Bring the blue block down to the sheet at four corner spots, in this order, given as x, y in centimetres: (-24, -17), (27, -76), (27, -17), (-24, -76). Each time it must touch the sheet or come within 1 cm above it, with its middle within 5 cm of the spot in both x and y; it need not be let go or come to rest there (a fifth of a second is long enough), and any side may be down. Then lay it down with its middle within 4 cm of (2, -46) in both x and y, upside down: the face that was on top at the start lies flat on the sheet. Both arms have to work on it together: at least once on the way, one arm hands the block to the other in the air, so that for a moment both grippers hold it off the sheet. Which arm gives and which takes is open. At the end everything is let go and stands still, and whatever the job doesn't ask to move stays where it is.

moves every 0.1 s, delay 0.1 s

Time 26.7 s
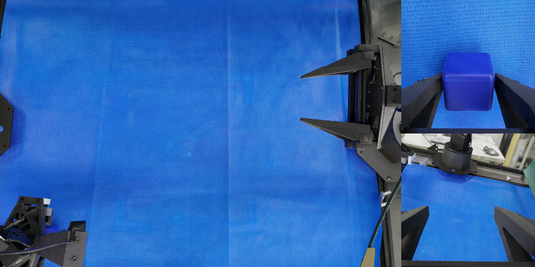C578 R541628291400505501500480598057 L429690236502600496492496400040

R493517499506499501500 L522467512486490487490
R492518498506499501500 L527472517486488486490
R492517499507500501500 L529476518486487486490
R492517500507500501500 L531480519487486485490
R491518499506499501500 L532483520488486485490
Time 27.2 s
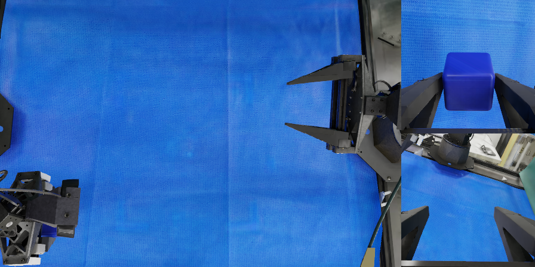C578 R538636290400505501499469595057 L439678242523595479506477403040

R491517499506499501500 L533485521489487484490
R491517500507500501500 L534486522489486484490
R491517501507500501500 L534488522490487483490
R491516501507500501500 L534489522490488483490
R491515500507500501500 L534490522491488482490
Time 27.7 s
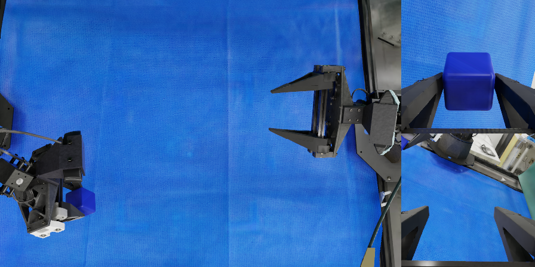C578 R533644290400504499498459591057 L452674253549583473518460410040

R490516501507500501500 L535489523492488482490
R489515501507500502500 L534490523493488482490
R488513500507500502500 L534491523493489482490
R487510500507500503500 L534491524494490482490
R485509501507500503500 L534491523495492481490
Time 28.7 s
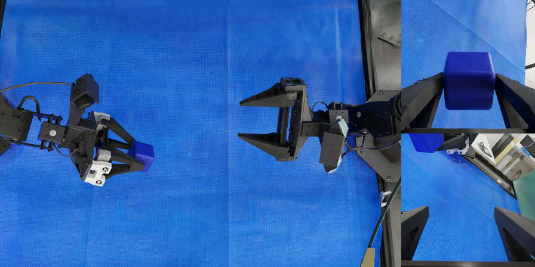C578 R522660289400505499496439579057 L480669274590541484517435426040

R482505501507500503500 L536486523498493480490
R484502500506500503500 L534486522498494480490
R487500500504500503500 L530486519499495482490
R490497500503500503500 L524487515499496485490
R494495501502500502500 L516489509500497490490
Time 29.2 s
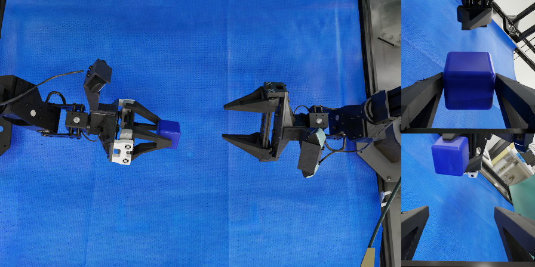C578 R516665289400504499497431573057 L492667284598518494508430429040

R496494501 L514490507500498491490
R497494500 L514490507500498491490
R497494501 L513490508500498492490
R498493501 L511490507500498493490
R498494501 L511490506500499493490
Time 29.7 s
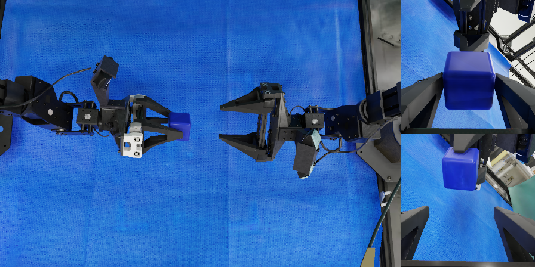C578 R514666289400504499497430572057 L497666288600509497504429430040

R499494500 L510490505500499493490
R498493501501500503500 L510490505501499493490
R498494500 L509490505500499493490
R499494501 L507490503500499495490
R500498500 L505491502501499496490
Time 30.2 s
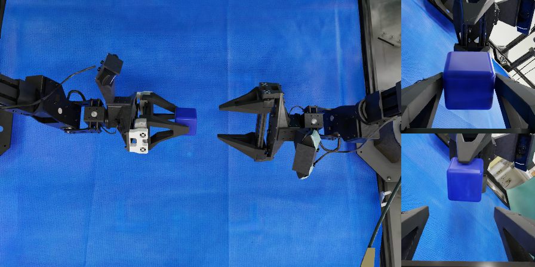C578 R514665289400502499497430571057 L500665290600503499501429430040

R500498501 L504492500500500497490
R500498501 L503492500501500497490
L503491500501500497490
L503491500501500497490
L503494500
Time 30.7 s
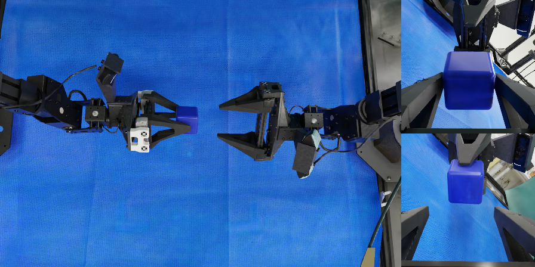C578 R514664289400502499498430571057 L500665290600502499501429430040

L502495500
L501497500
L500497500
hold
L500498500
hold
L500498499
L500498500
hold
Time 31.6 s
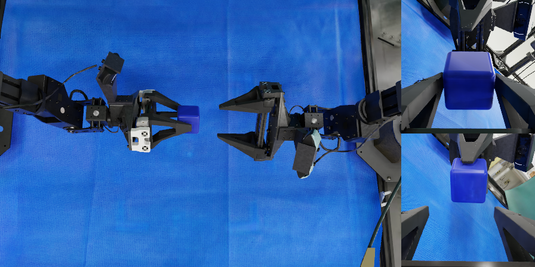C578 R514664289400501499498430571057 L501663290600500499500429429040

hold
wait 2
R492497501
R485493501
R478494502
R477496502
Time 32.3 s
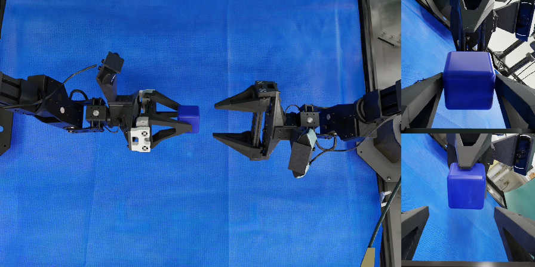C578 R511663289400501499498430571057 L501663290600500499499429429040

R479498501
R486501501
R488505501
R489506501
R489506500
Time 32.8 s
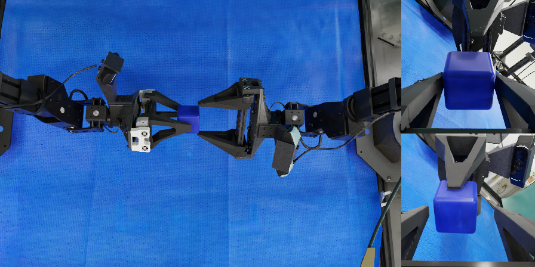C578 R503660289400500498499429571057 L501663290600500499499429429040

R490507500
R490506500
R491507501
R490506501
R493507500
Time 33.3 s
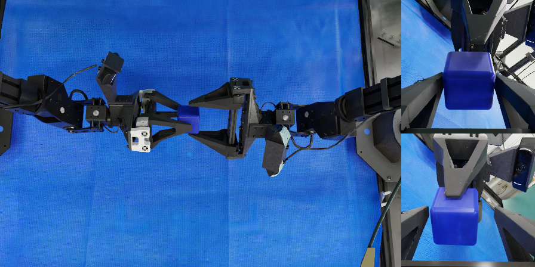C578 R499660289400500498499429571057 L501663290600500499499429429040

R496506500
R498506500
R499506500500500498460
R499507500500500498460
R499505502499501499460
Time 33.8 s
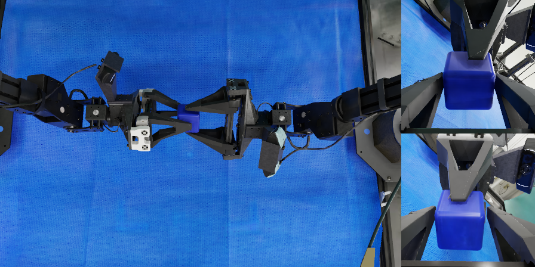C578 R498661289400501498498429571042 L501663291600499500499429429040

R499504502499501499461 L500501498
R499504502499501499461 L500501498
R499503501499501499461 L500501498
R499502502 L500501497
R499502501 L500500497
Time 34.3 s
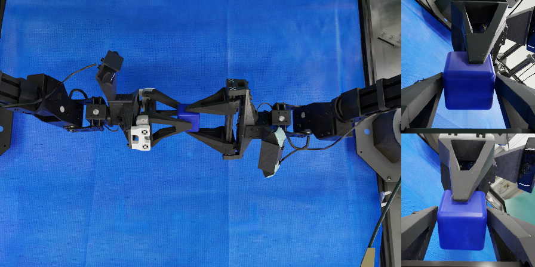C578 R498661289400501498498429571039 L501663291600500500500429429040

R499502501 L500500497
R499502502 L500500497
R499502501 L500500498
R499502501 L500500497
R499502501 L500500497
R499502501 L500500498
R499501501 L500500498
R500503501 L500500498
R500502501 L500500498500501500517
R500502501 L500500498500501500517
R500502501 L500500498500501500514
hold
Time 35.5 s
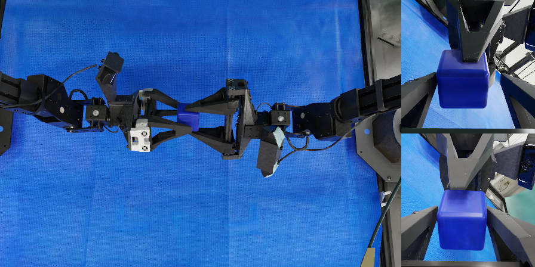C578 R498662290400502499498430571039 L501663290600500499499429429055

L500500503
L500500502
L500500502
R507500500 L494500502
R514500500500499499490 L488500502
R526500505500501493490 L478498502
R535500510500503487490 L470494501
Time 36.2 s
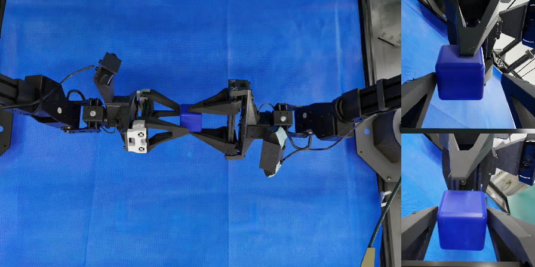C578 R501663290400504499497430571039 L498664290600500499499429429056

R538501517500505484490 L466491501504499499500
R537503521499507483490 L466492501508499499500
R535505526499508482490 L467490501512500500500
R534507526499508482490 L467489501514500500500
R533508528498509482490 L468486501515500501500
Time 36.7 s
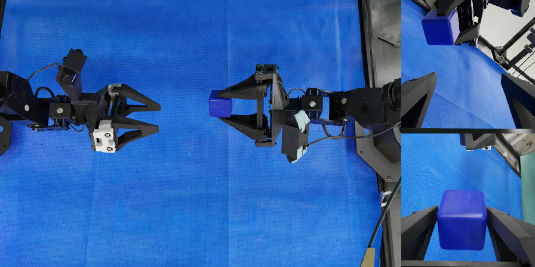C578 R515664298404528508486433573039 L485659290600499499499437422056

R532509528498510482490 L469486501515500501500
R531510528497510482490 L470485501515500501500
R530510528497510482490 L471485501514500501500
R530510529496511482490 L473484502514499502500
R529508529495511482490 L474484502515499502500
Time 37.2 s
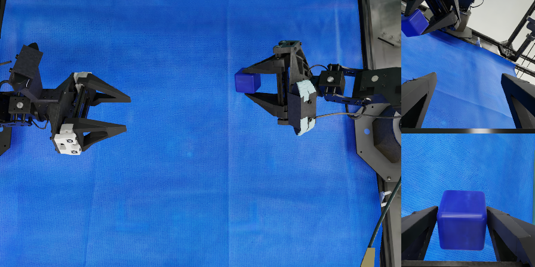C578 R528668312418553520481441578039 L472650290600498498497457410056

R527505530495512483490 L476483502515499502500
R526504530495512484490 L477482502514499502500
R525504530494512484490 L479481501514499503500
R525504530493512484490 L480482501514499503500
R525504530493513484490 L482483500513500503500
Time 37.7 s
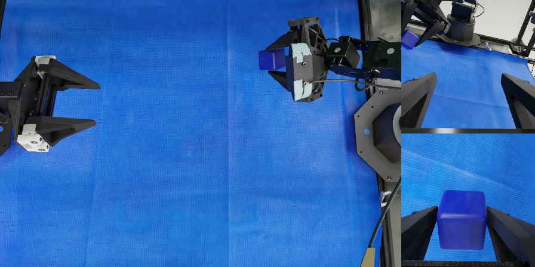C578 R541671325439574528483453587039 L462638290600497499499480402056

R525504530492513485490 L485485500513500503500
R526507529491513485490 L489488501511500503500
R527508529490513485490 L493489500509500503500
R526508529489513485490 L497491502506499502500
R525509528488512486490 L500495501503499502500
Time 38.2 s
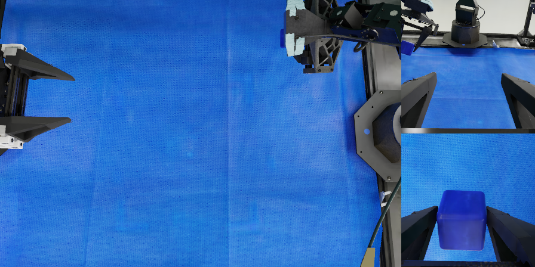C578 R553674338464589528495468595039 L455631290600499498498497400056

R525511528488512486490 L502498501
R525513527487512487490 L504500500
R523517525486511488490 L504501500
R522521524486510488490 L504500499
R513514515491505492490 L505501500
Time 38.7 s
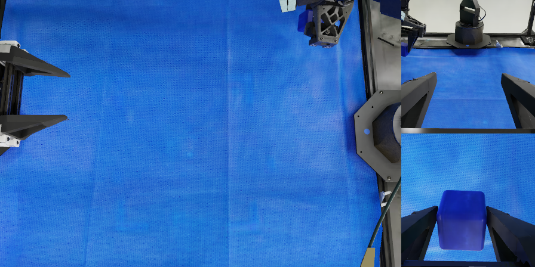C578 R564680351488598515511487599039 L454629290600499499499500400056

R508517509492503493490 L504502500
R505519506492501494490 L502502500
R506521506491501494490
R504513505494501496490
R502511502496500498490
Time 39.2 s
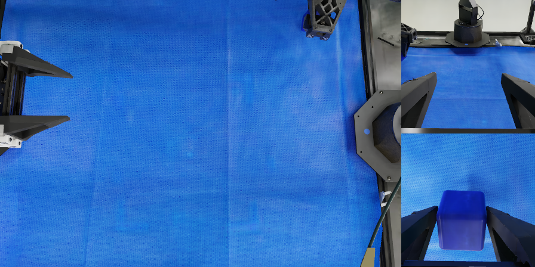C578 R568688355499600503517498599039 L455630290600500499499499400056

R500511500
R499511500
R499510500499498499490
R500509498
R500509498
